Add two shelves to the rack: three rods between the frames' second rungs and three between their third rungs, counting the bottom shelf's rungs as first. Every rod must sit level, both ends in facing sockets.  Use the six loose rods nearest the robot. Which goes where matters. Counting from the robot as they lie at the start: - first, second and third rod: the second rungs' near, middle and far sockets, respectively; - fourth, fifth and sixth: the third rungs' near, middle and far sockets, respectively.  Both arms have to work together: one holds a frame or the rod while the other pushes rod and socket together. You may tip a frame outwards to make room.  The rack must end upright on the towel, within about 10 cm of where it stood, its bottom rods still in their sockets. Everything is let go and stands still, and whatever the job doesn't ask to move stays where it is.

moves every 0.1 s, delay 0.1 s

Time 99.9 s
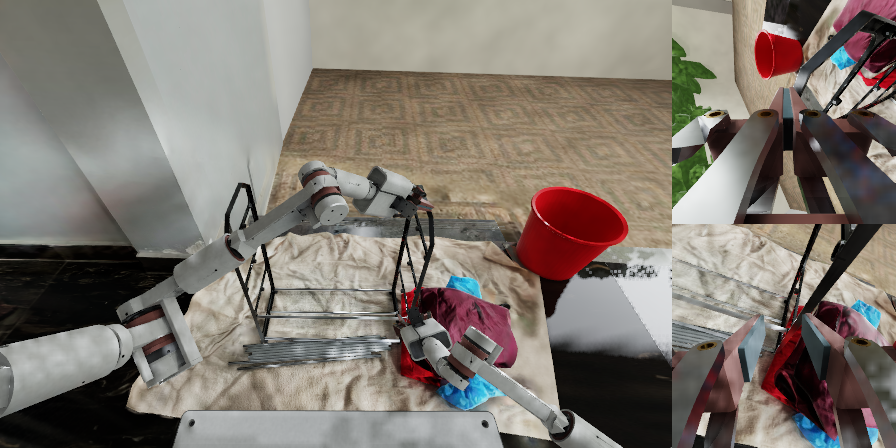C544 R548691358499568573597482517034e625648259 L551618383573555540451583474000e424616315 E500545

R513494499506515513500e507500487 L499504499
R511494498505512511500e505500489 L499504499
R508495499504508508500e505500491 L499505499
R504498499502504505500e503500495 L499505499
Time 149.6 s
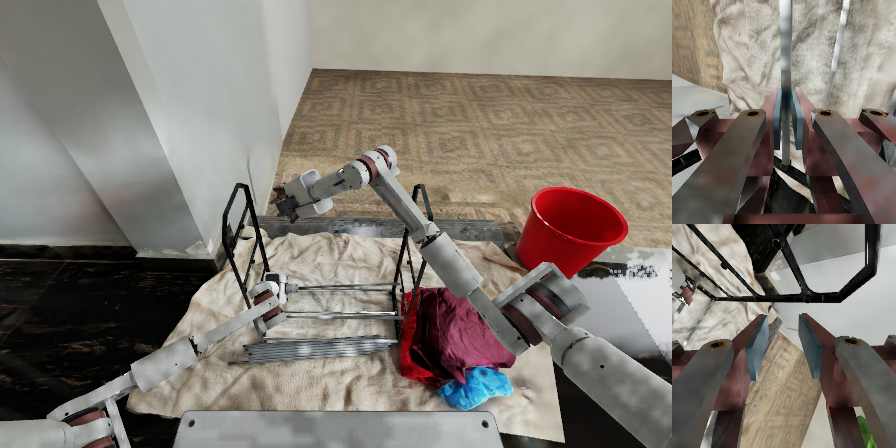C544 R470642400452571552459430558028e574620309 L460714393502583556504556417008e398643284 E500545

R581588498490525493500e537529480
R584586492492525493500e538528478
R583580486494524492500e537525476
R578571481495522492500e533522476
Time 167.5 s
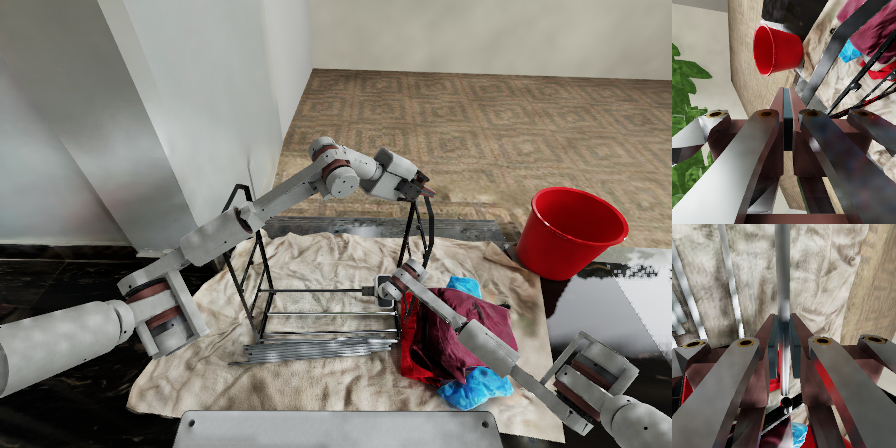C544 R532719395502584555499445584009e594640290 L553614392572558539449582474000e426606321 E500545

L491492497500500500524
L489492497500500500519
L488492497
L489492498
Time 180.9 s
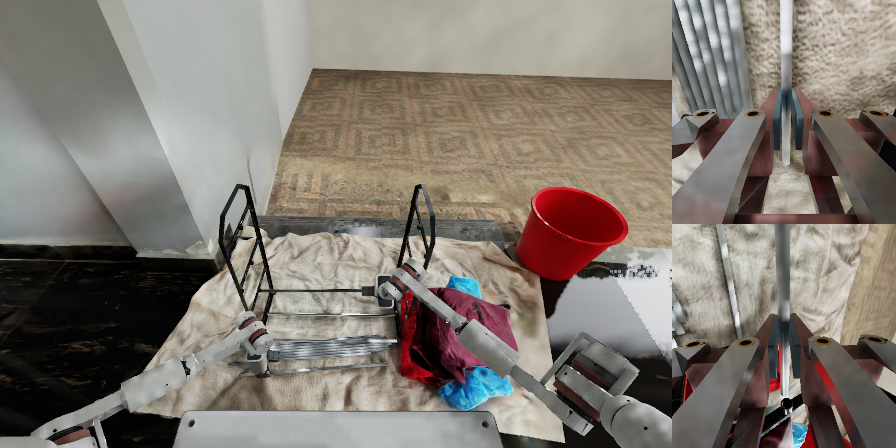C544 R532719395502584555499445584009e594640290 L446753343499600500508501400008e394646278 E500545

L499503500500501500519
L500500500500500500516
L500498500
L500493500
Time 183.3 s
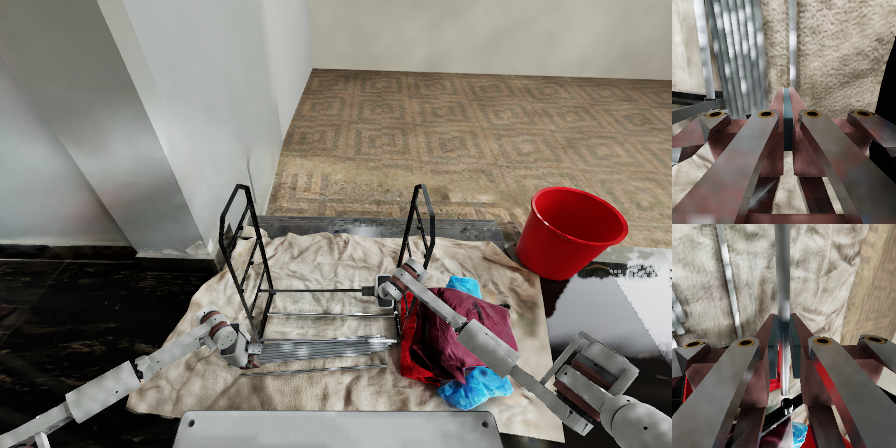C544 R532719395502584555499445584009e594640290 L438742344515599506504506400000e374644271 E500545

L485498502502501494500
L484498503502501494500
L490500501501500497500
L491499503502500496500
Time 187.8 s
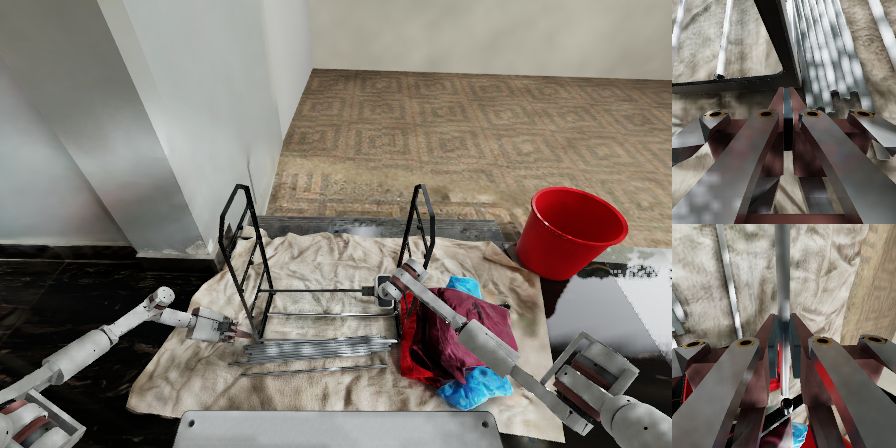C544 R532719395502584555499445584009e594640290 L430747370562577517497524403000e372636283 E500545

L505502500
L505501500
L503501500
L502501501
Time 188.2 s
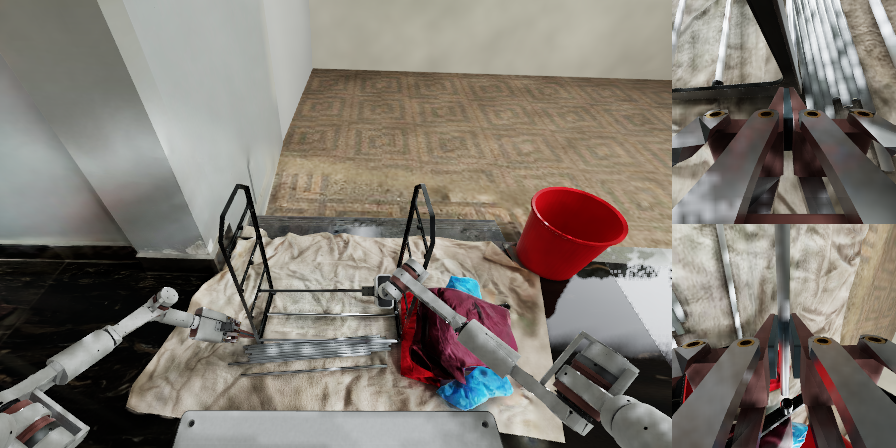C544 R532719395502584555499445584009e594640290 L431747370562577517497524403000e374637284 E500545

L504501500
L504500500
L503500500
L503500500
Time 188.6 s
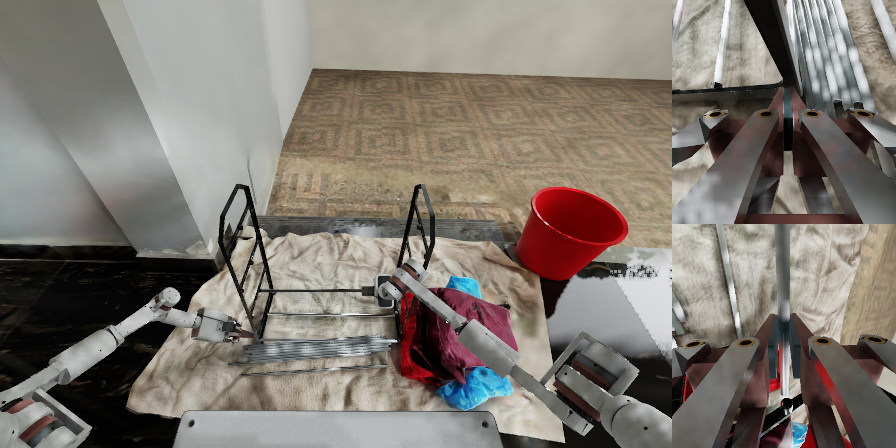C544 R532719395502584555499445584009e594640290 L432748370562577517497524403000e374637284 E500545

L504500500
L504500500
L502500500
L502501499
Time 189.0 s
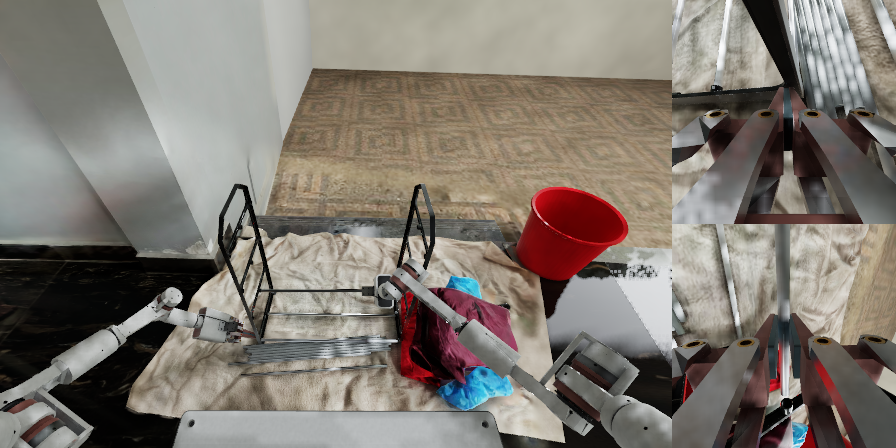C544 R532719395502584555499445584009e594640290 L433748370562577517497524403000e375637284 E500545

L504501499
L504500500
L503500500
hold
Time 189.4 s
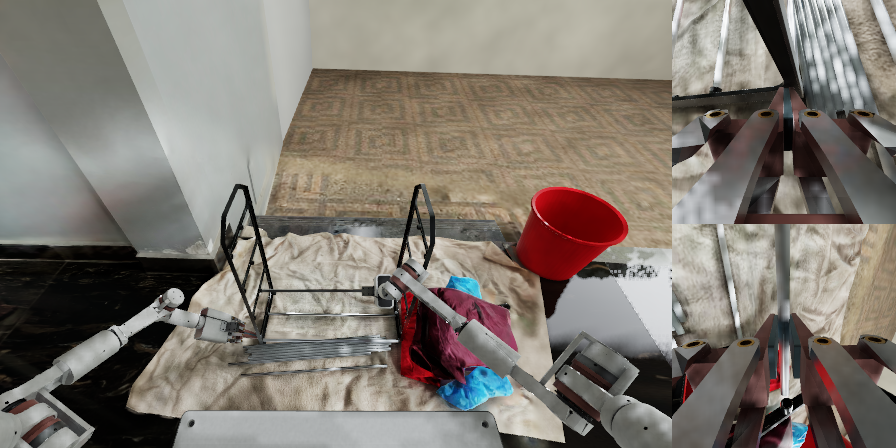C544 R532719395502584555499445584009e594640290 L435748370562577517497524403000e375637284 E500545

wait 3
L501500500
L503500499
L503500500
hold
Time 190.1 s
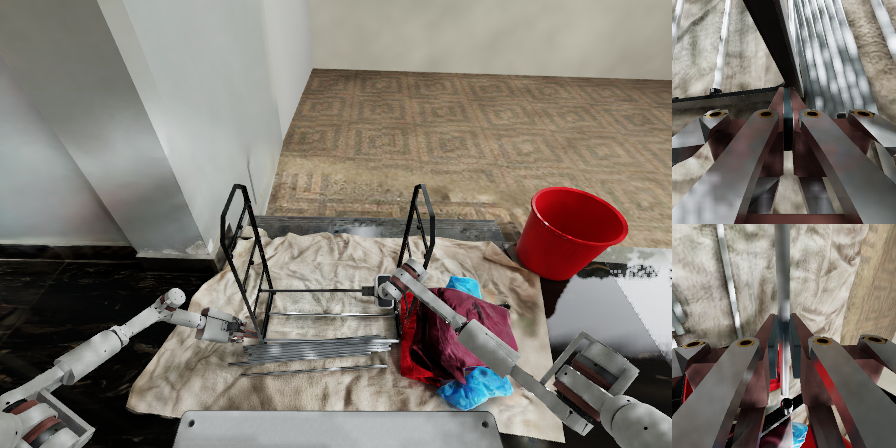C544 R532719395502584555499445584009e594640290 L436748370562577517497524403000e375637284 E500545

hold
hold
hold
L495497499
L491493497
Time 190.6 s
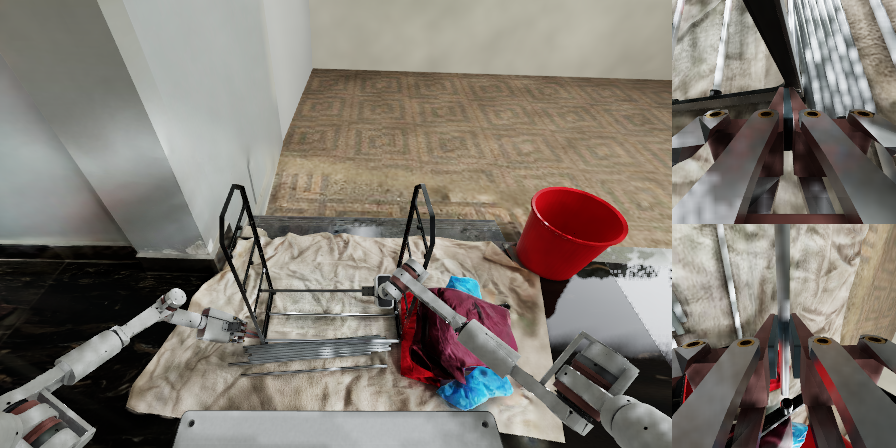C544 R532719395502584555499445584009e594640290 L436747370562577517496524403000e375637283 E500545

L488492497
L491495498
L492495497
L491492496
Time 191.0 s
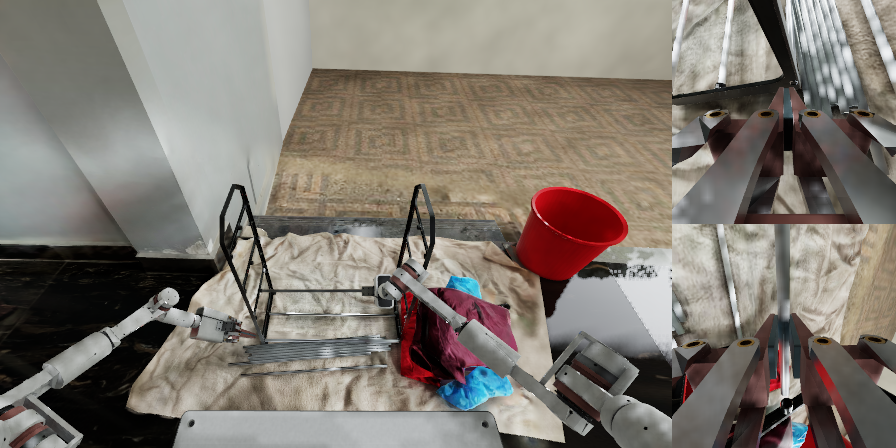C544 R532719395502584555499445584009e594640290 L432745369562577517496524403000e371637281 E500545

L490491495
L490491495
L489491495
L489491495
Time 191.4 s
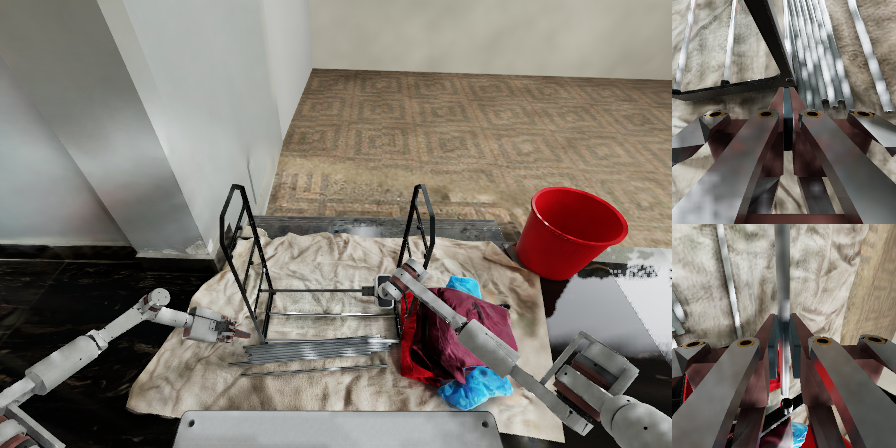C544 R532719395502584555499445584009e594640290 L428741367562577517496524403000e366637277 E500545

L494496497
L498500499
hold
hold
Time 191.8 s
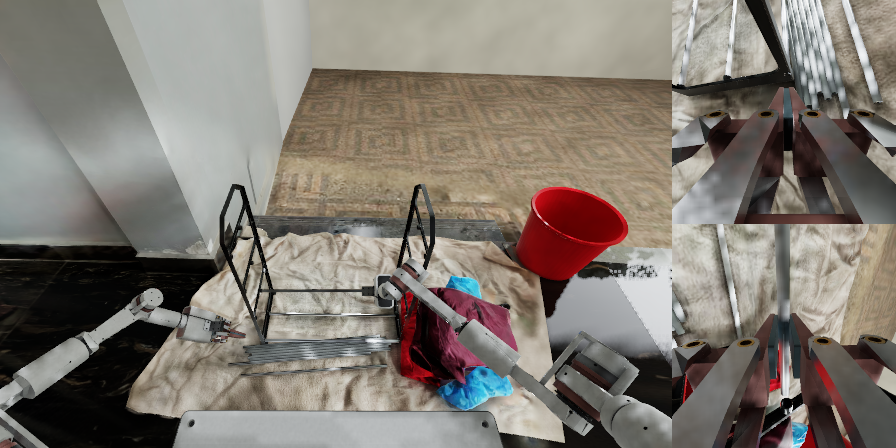C544 R532719395502584555499445584009e594640290 L426740366561577517496524403000e365636276 E500545

hold
R500500500 L504504502
R501500501 L507507504
L509507504
R501500500 L508507504
L507507503
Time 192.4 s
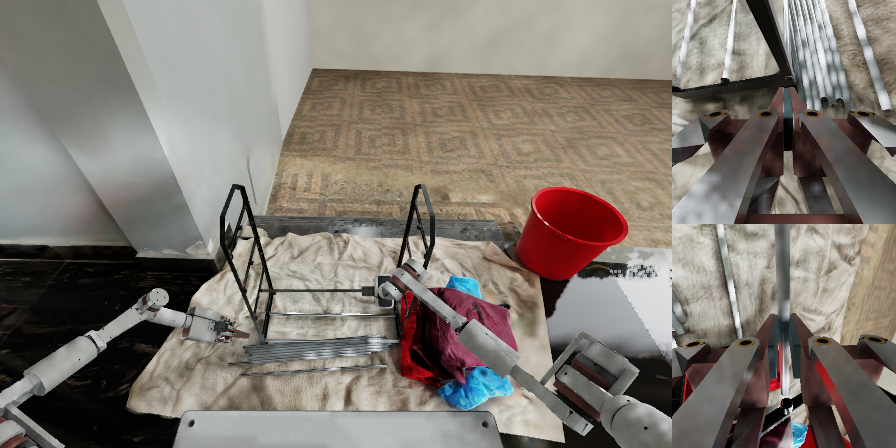C544 R532719395502584555499445584009e594640290 L429742367562577517497523403000e368637278 E500545

L506506504
L506505503
L505504503
R501501500 L505504502
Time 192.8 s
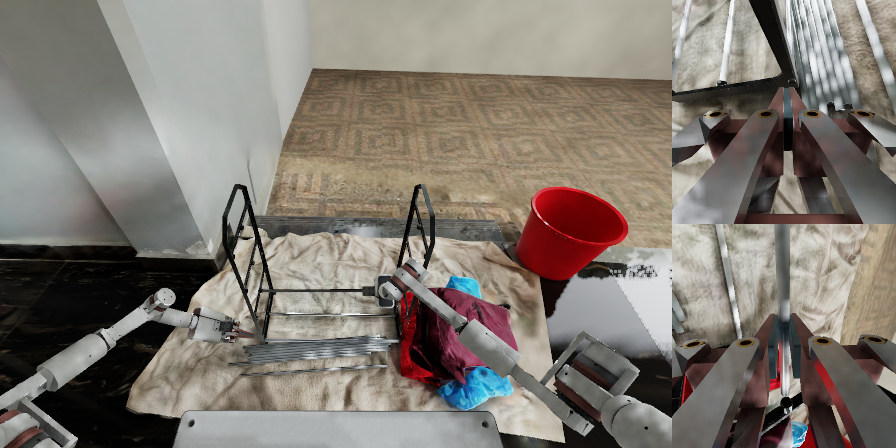C544 R532719395502584555499445584009e594640290 L432745368562577517497523403000e371637280 E500545

L505503502
L504503501
L503503501
R501500500 L503503501
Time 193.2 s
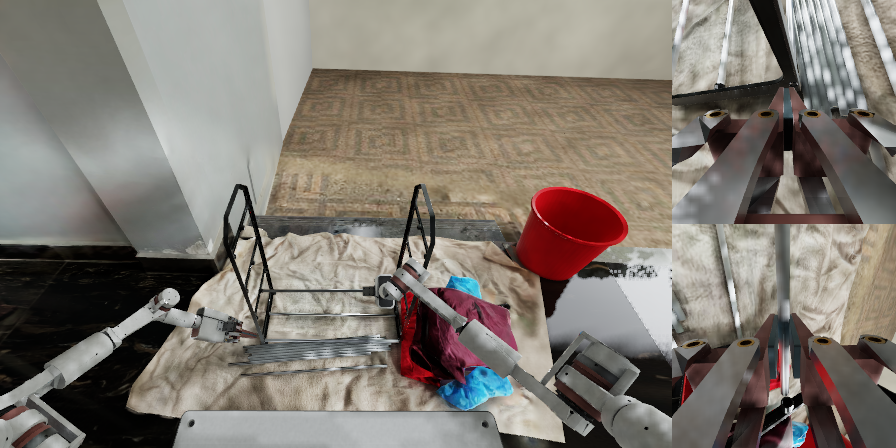C544 R533719395502584555499445584009e594640290 L433746369562577517497523403000e373638282 E500545

L503502502
L504502501
L504502501
L503502501
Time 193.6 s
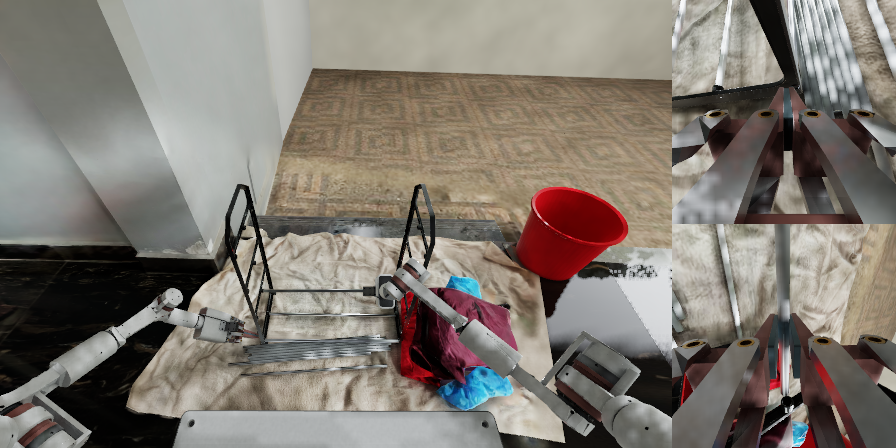C544 R533720395502584555499445584009e594640290 L435747369562577517497523403000e375638283 E500545

L502502501
L502501500
L503500500
L503501500
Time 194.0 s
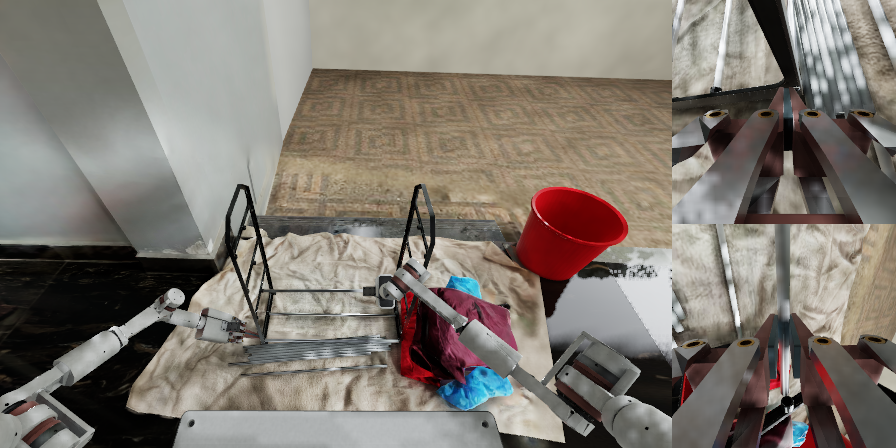C544 R533720395502584555499445584009e594640290 L435748370562577517497524403000e376638283 E500545

L503501500
L503500500
L503500500
L502500500
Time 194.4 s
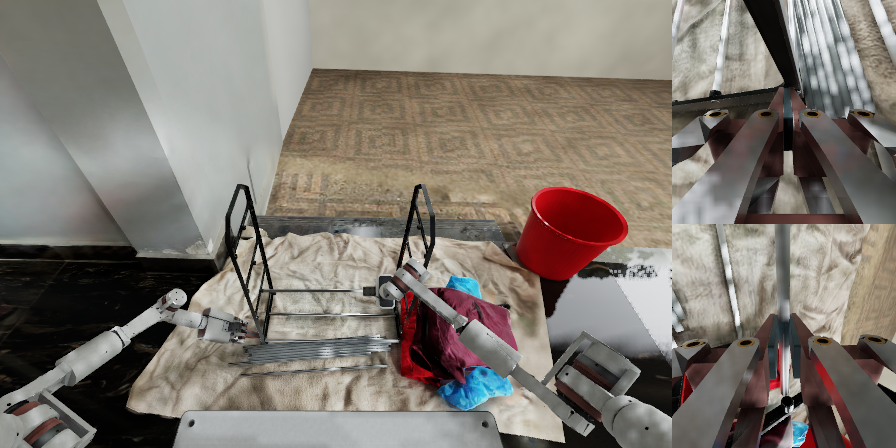C544 R533720395502584555499445584009e594640290 L437748370562577517497524403000e376638283 E500545

hold
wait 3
L495497498
L491493497
L488492497
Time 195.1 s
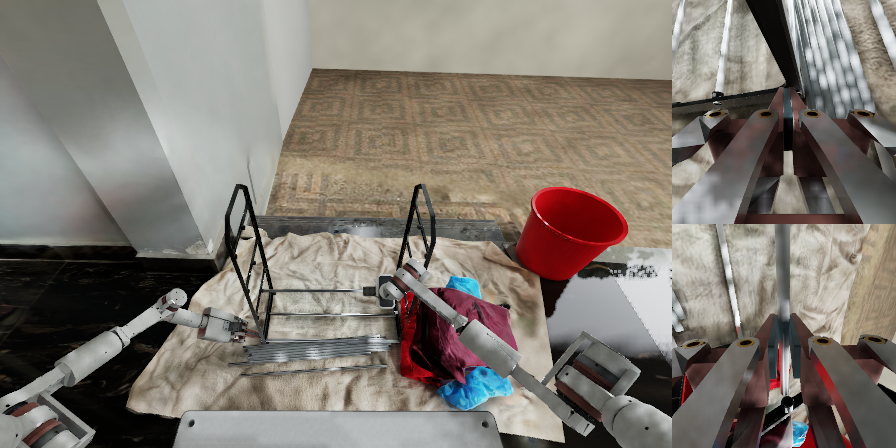C544 R533720395502584555499445584009e594640290 L436746370562577517497524403000e374638282 E500545

L489493497
L489493496
L490492495
L489492495
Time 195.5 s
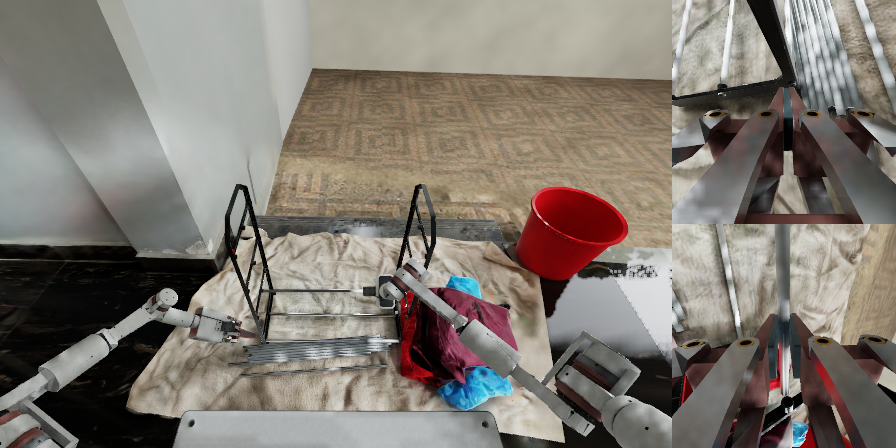C544 R533720395502584555499445584009e594640290 L432743368562577517497524403000e369637279 E500545

L489491495
L490491496
L490491495
L491493496
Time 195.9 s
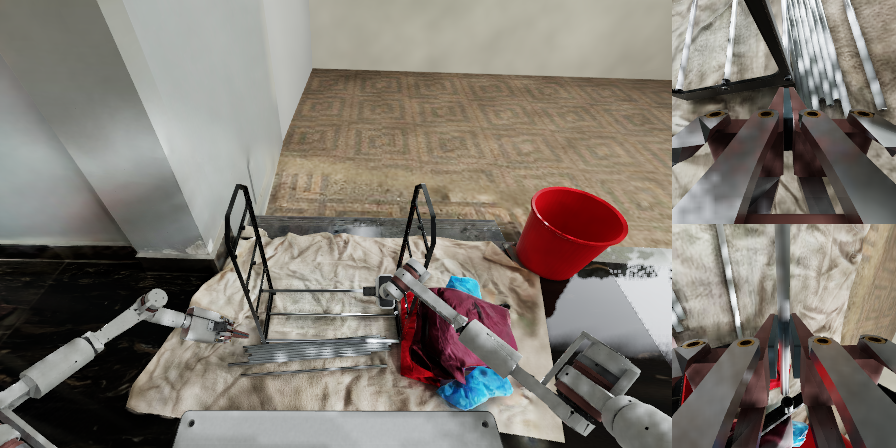C544 R533720395502584555499445584009e594640290 L427739366562577517497524403000e365637276 E500545

L495497498
hold
hold
hold
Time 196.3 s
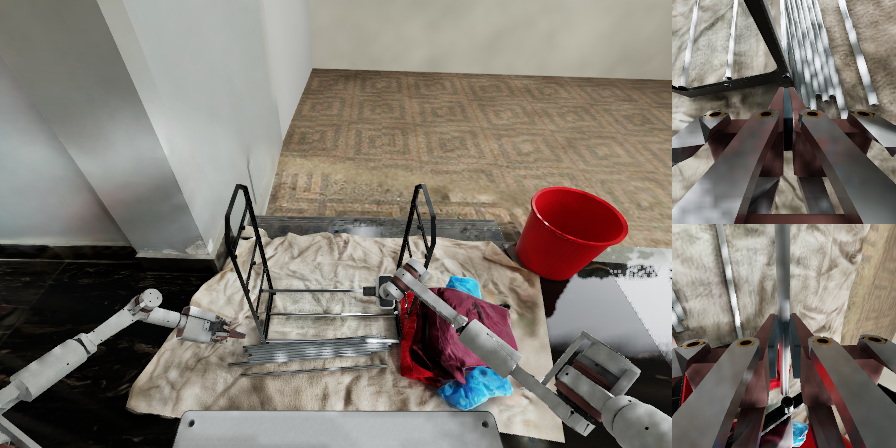C544 R533720395502584555499445584009e594640290 L426739365562577517496524403000e362636275 E500545

L501495501502502500500e498498500
L505479503504507499500e491494502
L510460503507512499500e482487504
L515443500510517500500e473481505
L519434488511522500500e468475505
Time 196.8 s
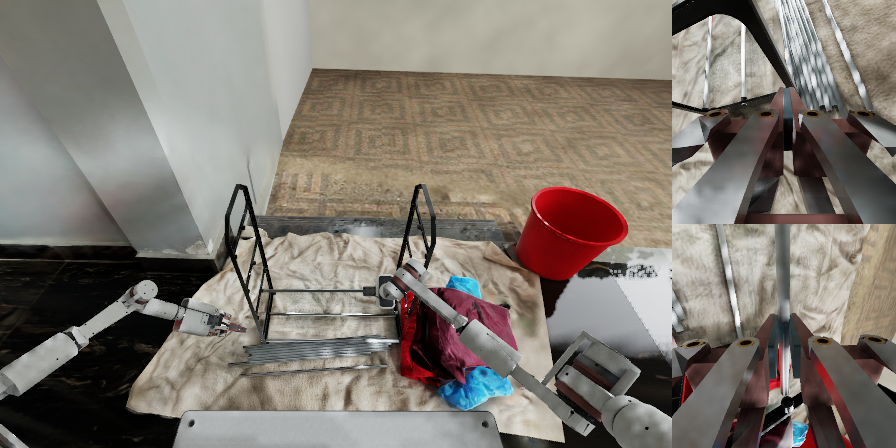C544 R533720395502584555499445584009e594640290 L430723366565575513481533407000e356631276 E500545

L523429474510525499500e465471505
L523429458509527499500e464467504
L520433445508528500500e465465503
L516441435506527500500e468465501
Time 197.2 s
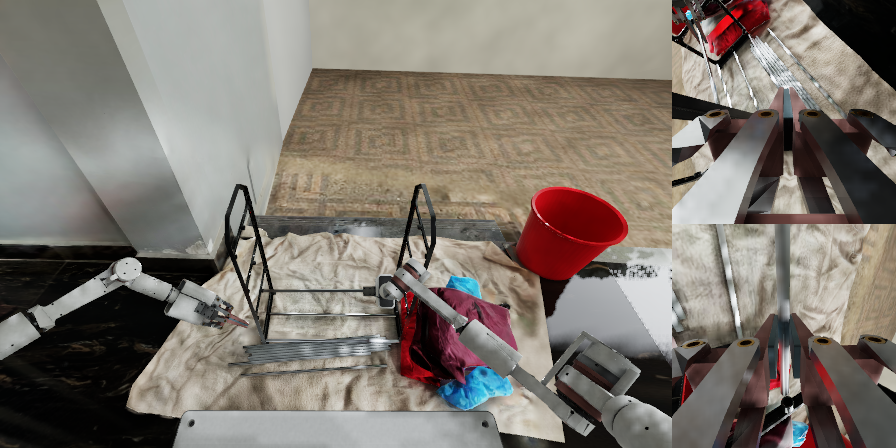C544 R533720395502584555499445584009e594640290 L441693349568573497449545427000e342619277 E500545

L511449432505525500500e472467500
L505459437503522500500e477471499
L502470450501516500500e484478499
L500483470501509500500e490487499
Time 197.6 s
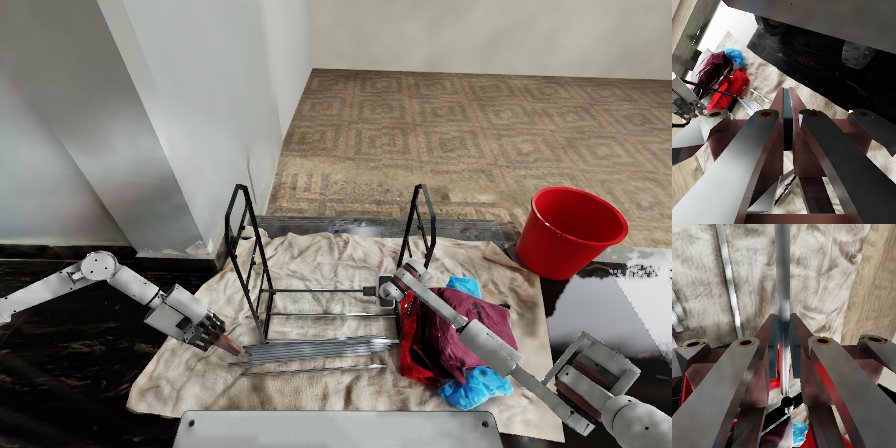C544 R533720395502584555499445584009e594640290 L444675323565573479429548448000e333608277 E500545

L500494489501503500500e496495499
L499499498
hold
hold
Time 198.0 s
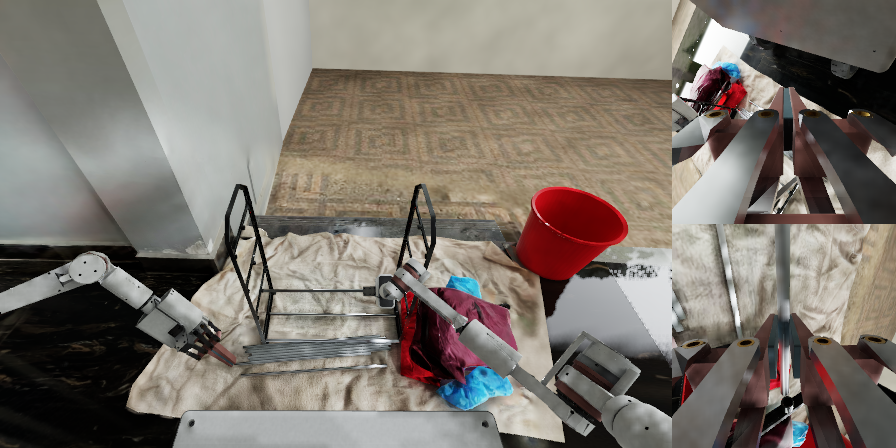C544 R533720395502584555499445584009e594640290 L444673320564573477427548451000e331606277 E500545

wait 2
L504500504e504503503
L514501516502499500500e512509510
L528501532505497500500e523517518
L543499545507495500500e534522527
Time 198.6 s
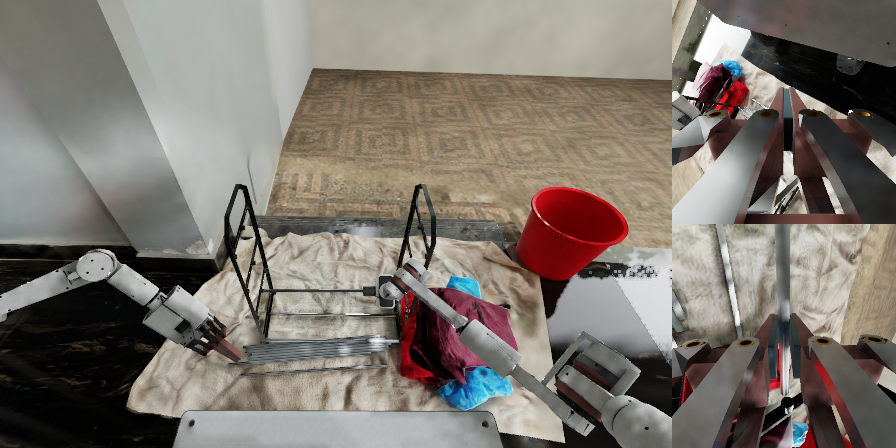C544 R533720395502584555499445584009e594640290 L449674327564574481428550451000e337609282 E500545

L557492556510495500500e546524535
L571483563512495500500e558522542
L583471567513494499500e567517547
L592458566514493497500e575509548
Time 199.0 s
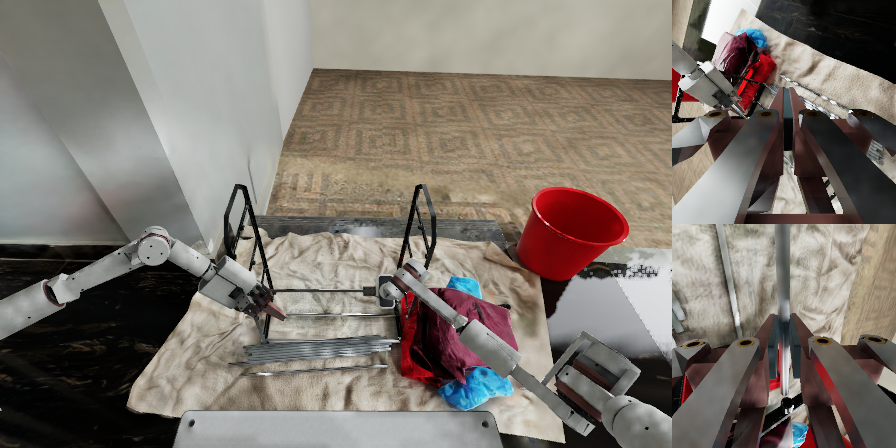C544 R533720395502584555499445584009e594640290 L477668353564577500432557453000e359617297 E500545

L599444560515494496500e580500546
L602433551516495495500e583490543
L600423541516495494500e582482538
L593420528515496494500e577477530
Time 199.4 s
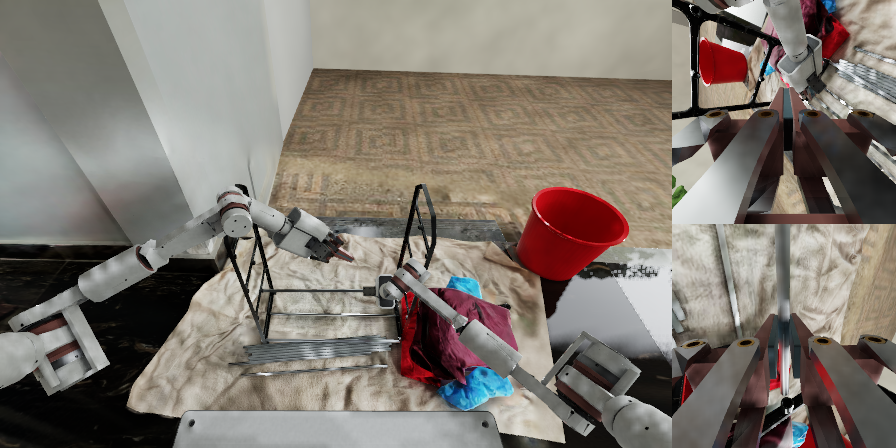C544 R533720395502584555499445584009e594640290 L518642377568570524441571462000e391615314 E500545

L583422517513497494500e569474523
L569431508511498495500e558475516
L551446502509498496500e543480510
L530467498506499497500e524488505
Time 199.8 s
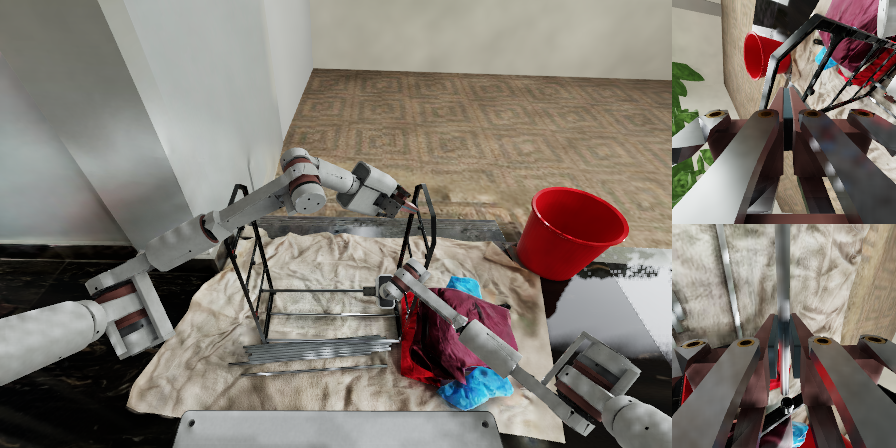C544 R533720395502584555499445584009e594640290 L548613382572559538449581472000e414607322 E500545

L512488498e509495502
L502498500
hold
hold
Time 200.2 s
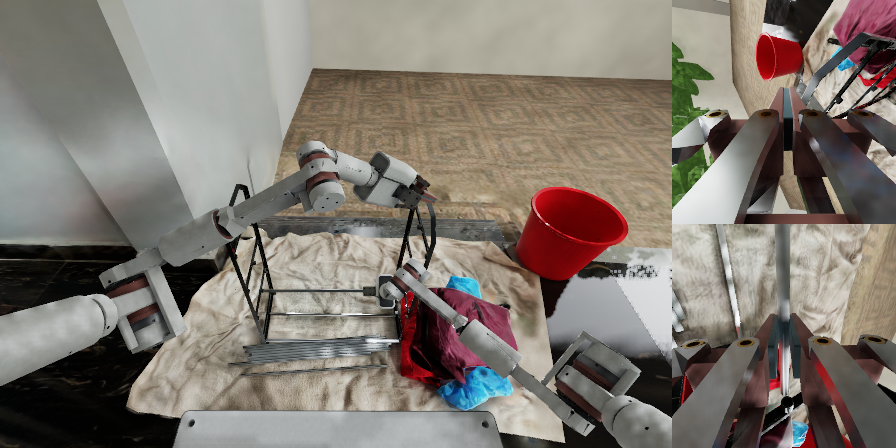C544 R533720395502584555499445584009e594640290 L550610381572557539449582474000e419604323 E500545

hold
L502503505
L504505510
L504506512
L504506512e514507493
L503506512e515509492
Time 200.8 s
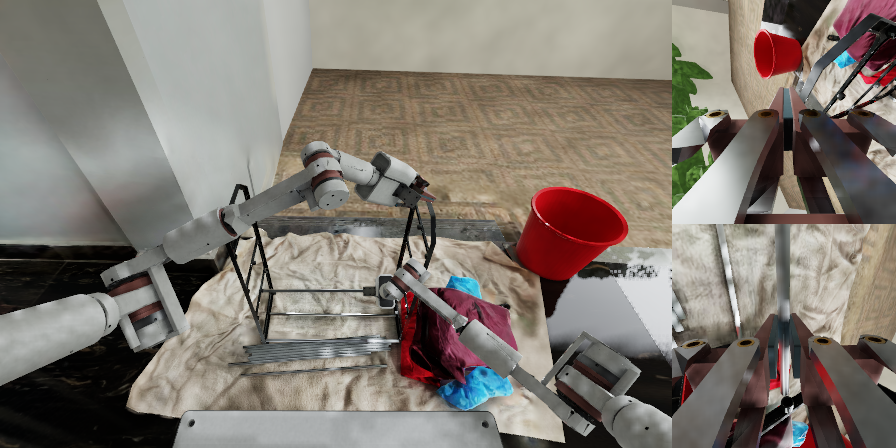C544 R533720395502584555499445584009e594640290 L552612386572557539449582474000e421604323 E500545

L503504505
L502503505
L503505507
L502506508
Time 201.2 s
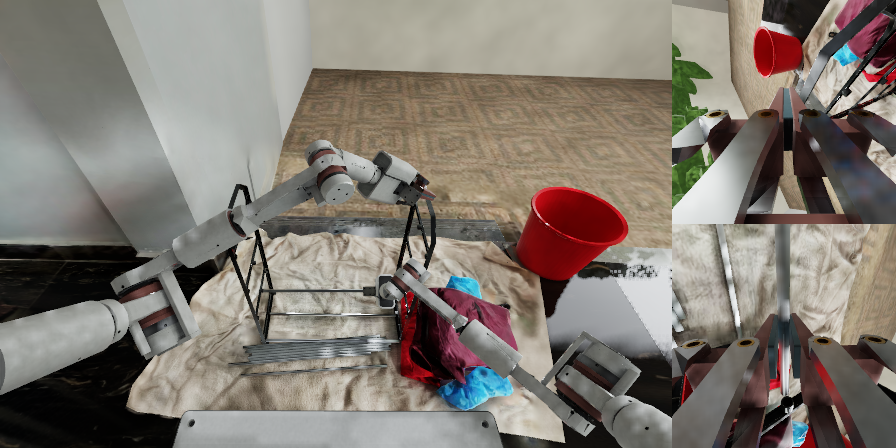C544 R533720395502584555499445584009e594640290 L553615389572558539449582473000e424606321 E500545

L502506507
L502505507
L502504505
L500504502e504504497
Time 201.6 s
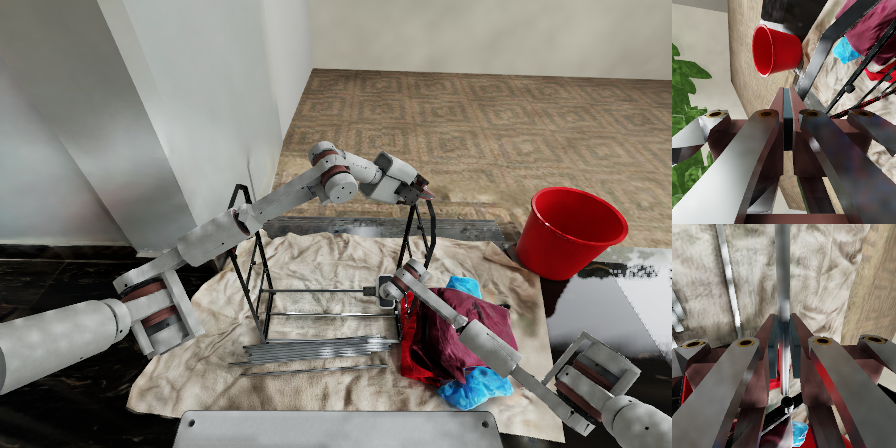C544 R533720395502584555499445584009e594640290 L553617392572558539449582473000e425606321 E500545

L499505500
L499506499
L499505500
L500504500
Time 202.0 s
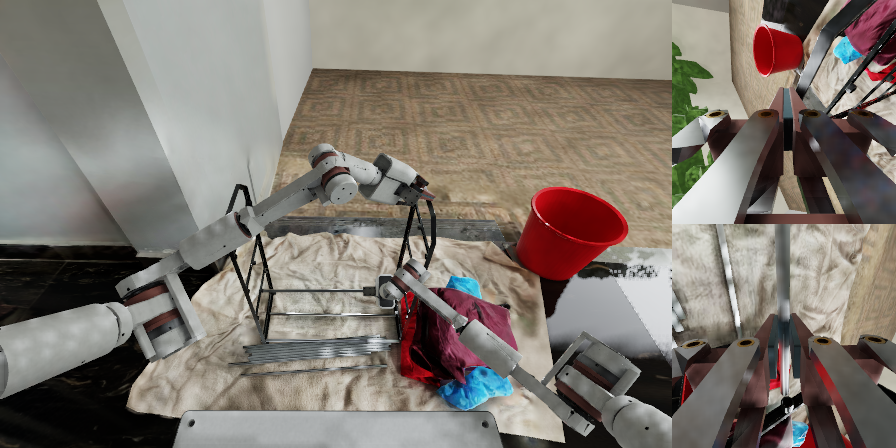C544 R533720395502584555499445584009e594640290 L554618392572557539450582474000e425607320 E500545

L499503499
L498504499
L498505499
L499505499
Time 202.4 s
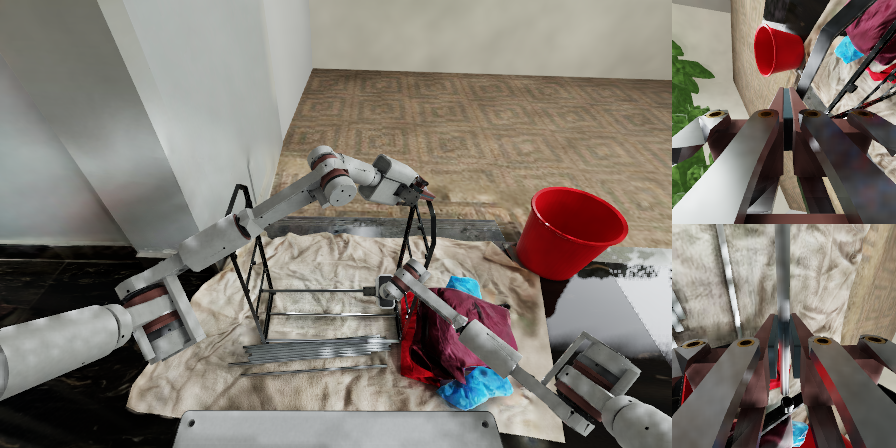C544 R533720395502584555499445584009e594640290 L554618392573556540450583474000e425608320 E500545

L498506499
L498505499
L500505499
L502505499
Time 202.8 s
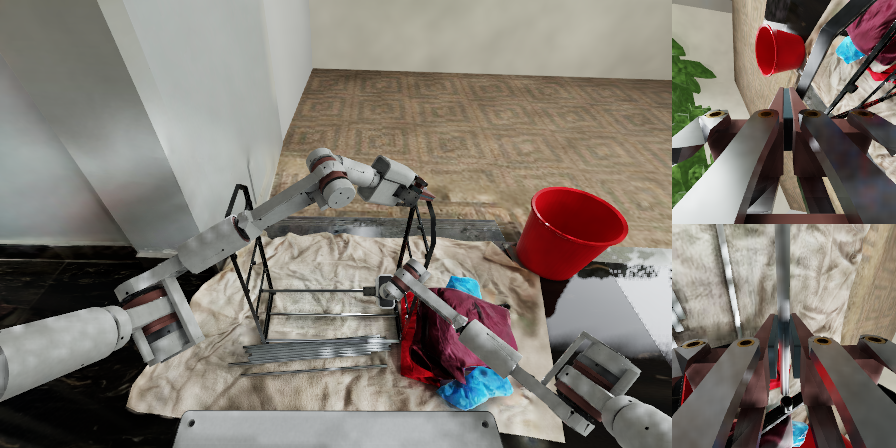C544 R533720395502584555499445584009e594640290 L554618392573555540451583474000e425608319 E500545

L503506499
L503506498
L502505499
L500505499
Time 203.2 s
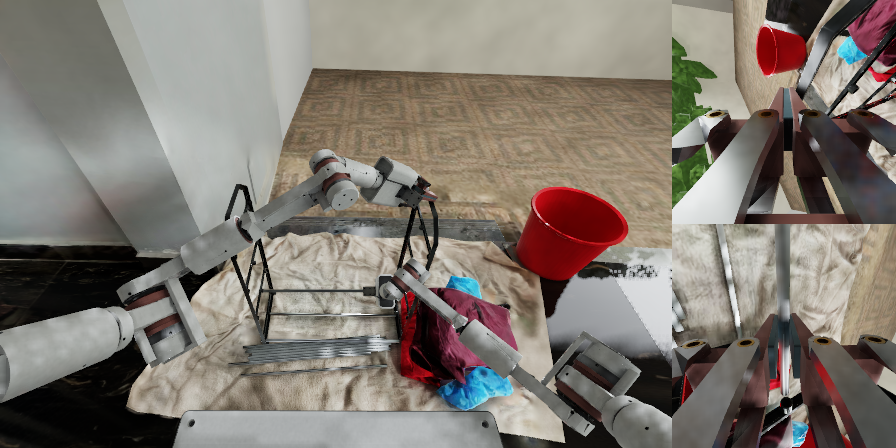C544 R533720395502584555499445584009e594640290 L555618391573555540451584475000e426609319 E500545

L499505499e503503497
L499505499e504503497
L499505499
L499505499
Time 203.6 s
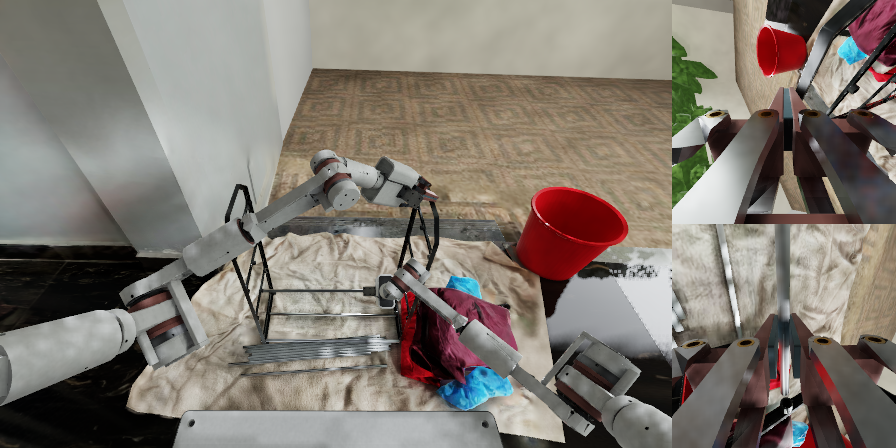C544 R533720395502584555499445584009e594640290 L555618391573555540451584475000e426609319 E500545

L499505499
L499505500
L499505500
L499505499
L499504499
L498505499
L498505499
L499505500
L499505500
L499505499
R501499499 L499505499
R501498499 L498505499
R501497499 L498504499
R500497498 L499504500
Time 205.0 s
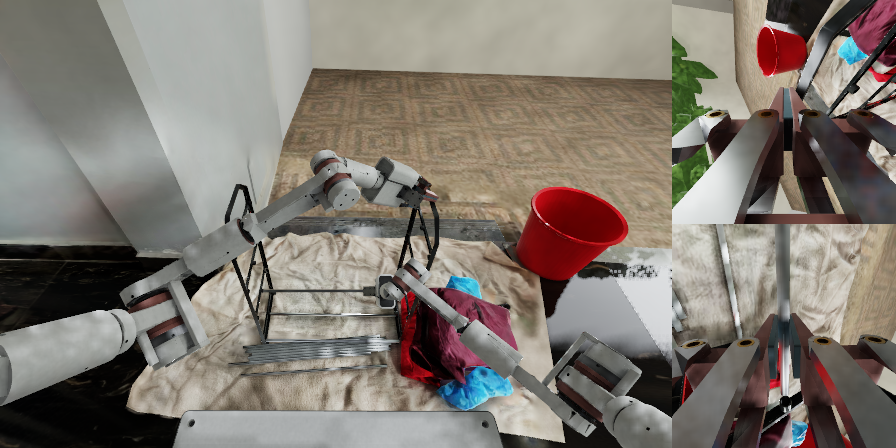C544 R533719394502584555499445584009e595640290 L555618391573555540451584475000e426609319 E500545

R500498499 L499505500
L499505499
L499505499
L499505499
L499505499
L498505500
L498505500
L499504499
L499505499
L499505499
L499505499
L499505500
L499504499
L499505499
L499505499
R500499500 L498505499
R500499499 L498505500
R500498499 L499505500
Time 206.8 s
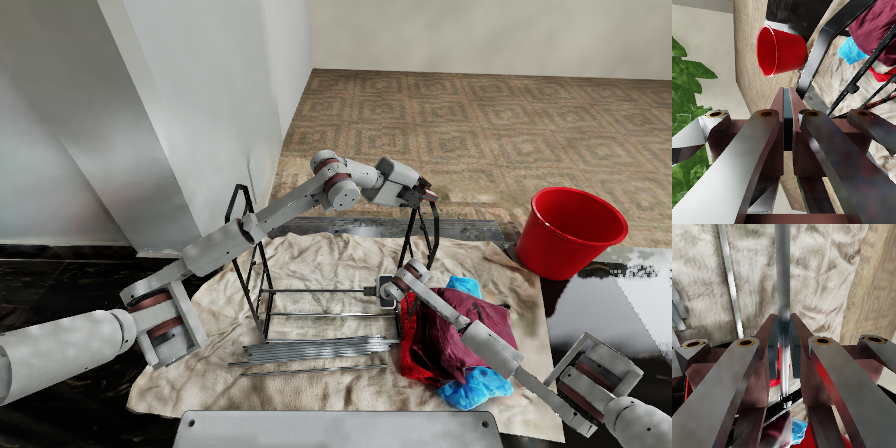C544 R533718394502584555499445584009e595640290 L555618391574555540451584475000e426609319 E500545

R500498499 L499505499
L499504499
L499505499
L499505500
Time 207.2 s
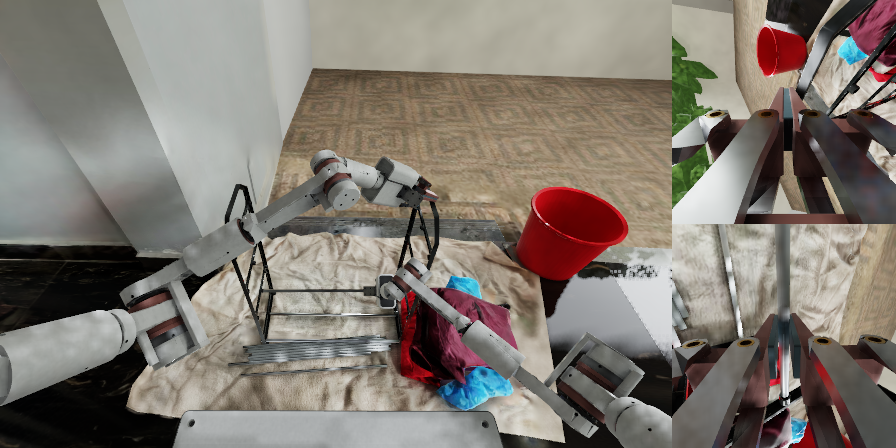C544 R533718394502584555499445584009e595640290 L555618391574555540451584475000e426609319 E500545

L499504500
L498505499
L498505499
L499505499
L499504499
L499505500
L499505499
L499505499
L499505499
L498505500
L497505500
L496504499
L494505499
L496505500
L496505500
L495505500
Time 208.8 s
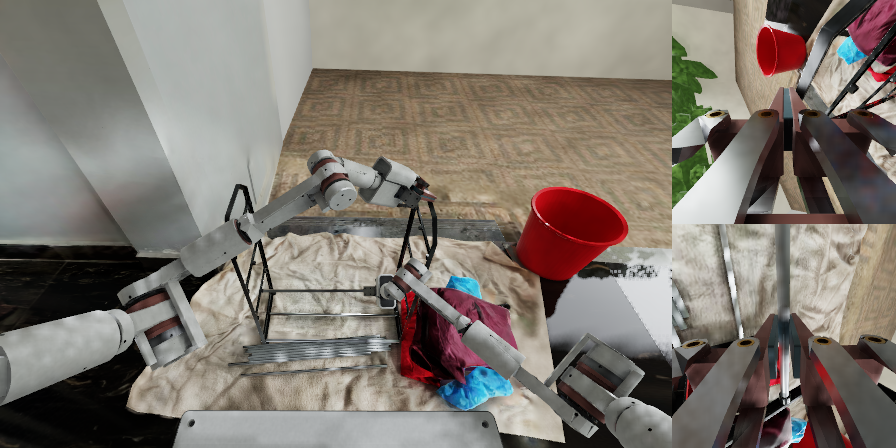C544 R533718393502584555499445584009e595640290 L554618391574555540451584475000e425610319 E500545

L495505500
L496505499
L496504499
L495505500
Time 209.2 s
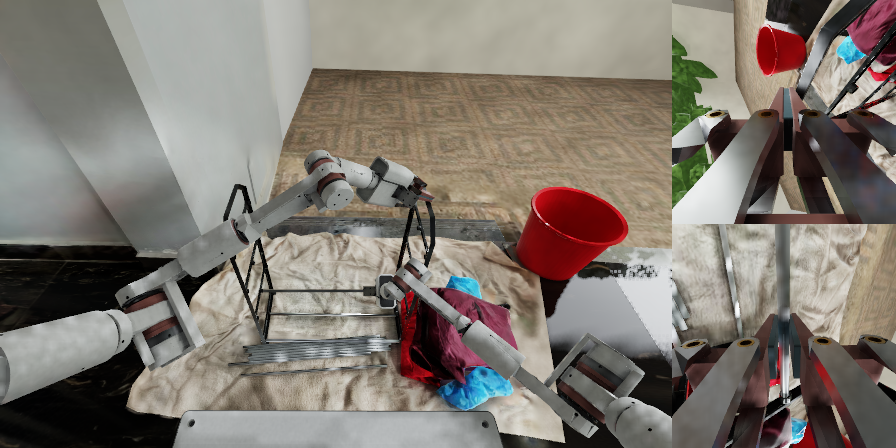C544 R533718393502584555499445584009e595640290 L553618391574555540452584475000e424610319 E500545

L495505500
L496505500
L498504500
L498505499
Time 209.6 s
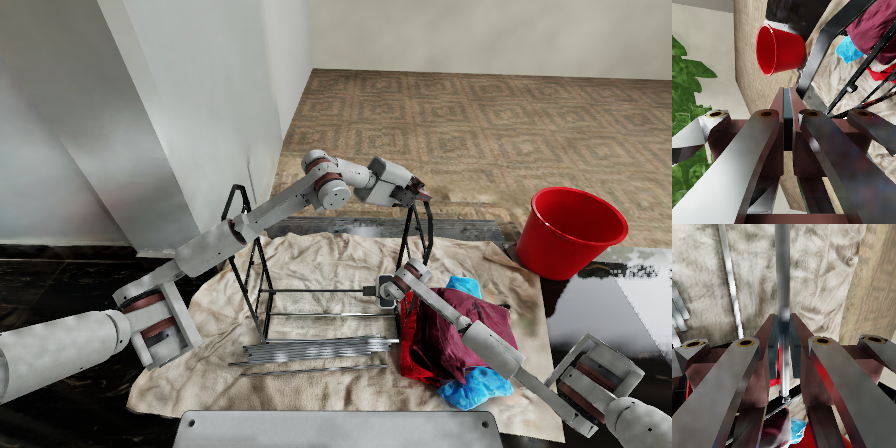C544 R532717393501584555499445584009e595640290 L552618392574555540452584474000e423610319 E500545

L498505499
L499505499
L499505500
L499505500
L499504499
L498505499
L498505500
L499505500
L499505499
L499505499
L498504500
R501500500 L498504499
R501501500 L499505499
L499505499
R500501500 L499505500
L499505500
L499505499
L499505499
L499505500
L498505500
L498504499
L499504499
L499505499
L499505499
L499505500
L499505500
L498505499
L498504499
L497505499
L496505499
L495505500
L495505500
